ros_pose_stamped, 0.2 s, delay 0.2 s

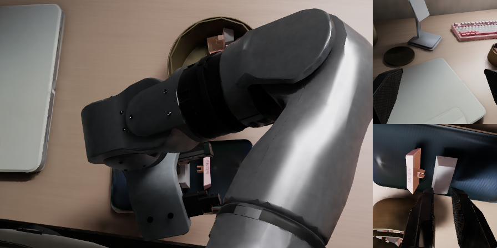R 188 -10 33, 15 0 -99, -31 95 -5, 16. L 169 279 190, 90 -36 -26, -36 -93 3, 82. Camera 20 -212 708, 28 27 -92, 17 -96 -23
right_pose: {position: {x: 0.1880, y: -0.0103, z: 0.0325}, orientation: {x: -0.157, y: 0.985, z: -0.013, w: 0.075}}
right_gripper: {position: 0.0158}
left_pose: {position: {x: 0.1688, y: 0.2793, z: 0.1896}, orientation: {x: 0.781, y: -0.137, z: 0.597, w: 0.125}}
left_gripper: {position: 0.0822}

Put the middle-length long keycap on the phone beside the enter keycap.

right_pose: {position: {x: 0.1863, y: -0.0079, z: 0.0318}, orientation: {x: -0.158, y: 0.985, z: -0.006, w: 0.075}}
right_gripper: {position: 0.0089}
left_pose: {position: {x: 0.1688, y: 0.2792, z: 0.1897}, orientation: {x: 0.781, y: -0.137, z: 0.597, w: 0.125}}
